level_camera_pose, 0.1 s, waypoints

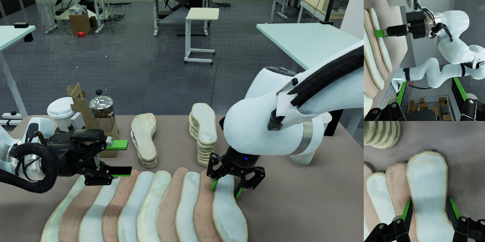R 114 542 476, -24 97 0, 96 24 -17, 63. L -116 378 415, 100 0 0, 0 -100 -4, 73. Camera 562, 0 56 83, 100 0 0
R528636369476597500596524483063 L471595354600500500500400496073

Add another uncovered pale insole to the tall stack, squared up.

R529633369477597499596523484016 L471594354600499500499400497074
